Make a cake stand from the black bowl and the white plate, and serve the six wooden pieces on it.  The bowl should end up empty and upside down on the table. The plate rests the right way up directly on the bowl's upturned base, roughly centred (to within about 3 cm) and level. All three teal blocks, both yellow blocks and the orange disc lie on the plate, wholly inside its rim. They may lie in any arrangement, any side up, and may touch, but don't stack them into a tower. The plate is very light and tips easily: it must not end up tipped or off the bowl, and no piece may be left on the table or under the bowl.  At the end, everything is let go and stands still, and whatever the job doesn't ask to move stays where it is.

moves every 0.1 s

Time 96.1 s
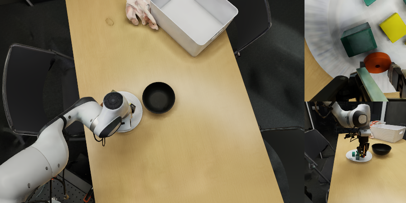C577 R470761287503600494560503580036e401635212

R506512506502502497490
R505510506502503497490
R505507506502503497490
R505505506502503497490
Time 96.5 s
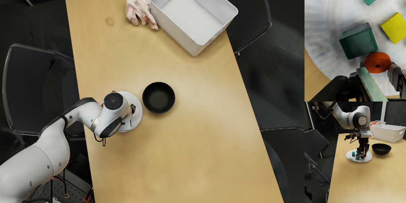C577 R471762286504600494560503580036e402636213

R505504506502502498490
R505504506502502498490
R504504505501502498490
R503503504
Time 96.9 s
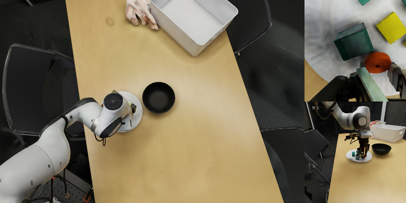C577 R471763288505600495561501579036e402636213

R501502502
hold
hold
hold
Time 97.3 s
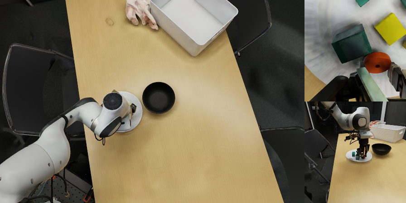C577 R471764288506600495562500579036e401636214

hold
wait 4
R500499501500500500514
R500499501500500500512
R500499500500500500512
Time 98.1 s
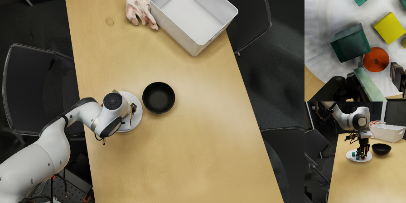C577 R472763288506600495562500579045e401636214

R500499500500500500506
R499485500501501501500
R498470501502502502500
R497455500507507505500
